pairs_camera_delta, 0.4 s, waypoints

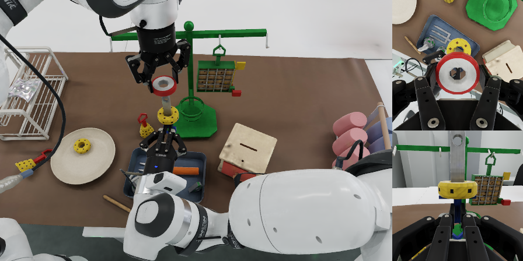R -79 -15 740, 13 -85 51, 99 11 -8, 12. L -79 -112 619, 0 59 81, 89 -37 28, 62. Camera 856, 0 -52 -85

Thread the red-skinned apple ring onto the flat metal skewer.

R: position x=+0 y=+0 z=+0 grip=-12 | L: position x=+1 y=+1 z=+6 rotation rx=-0.1 ry=-0.2 rz=-0.1
